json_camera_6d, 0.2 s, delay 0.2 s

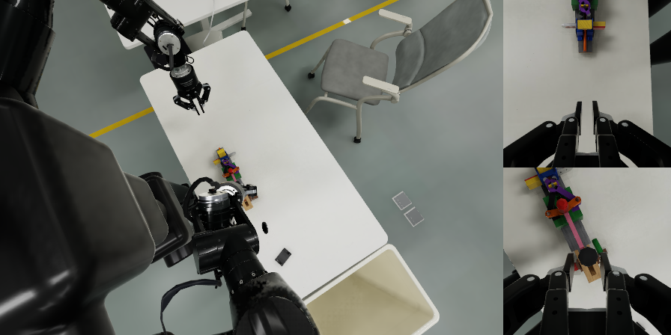R -46 64 638, 8 -6 99, 99 -7 -9, 31. L -192 -212 745, 13 50 86, -90 43 -12, 16. Camera 846, 0 -23 -97
{"right": {"position": [-0.046, 0.064, 0.638], "rotation": [-0.076, -0.995, -0.059, 0.994, -0.071, -0.088], "gripper": 0.031}, "left": {"position": [-0.192, -0.212, 0.745], "rotation": [0.427, 0.754, -0.500, -0.895, 0.430, -0.115], "gripper": 0.016}}

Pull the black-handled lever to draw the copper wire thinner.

{"right": {"position": [-0.045, 0.063, 0.648], "rotation": [-0.078, -0.995, -0.058, 0.994, -0.073, -0.087], "gripper": 0.031}, "left": {"position": [-0.192, -0.212, 0.745], "rotation": [0.427, 0.754, -0.498, -0.895, 0.431, -0.115], "gripper": 0.016}}
